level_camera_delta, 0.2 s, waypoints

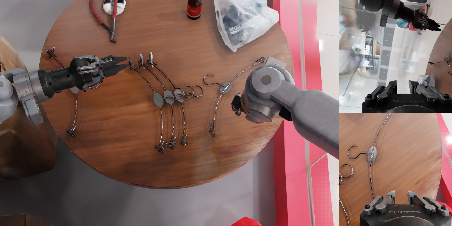R 199 947 402, 3 97 22, 90 7 -44, 24. L -110 784 469, 93 8 35, -2 99 -17, 24. Camera 1036, 0 92 40, 100 0 0

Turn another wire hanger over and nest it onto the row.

R499499501500500500501 L500500500500500500501
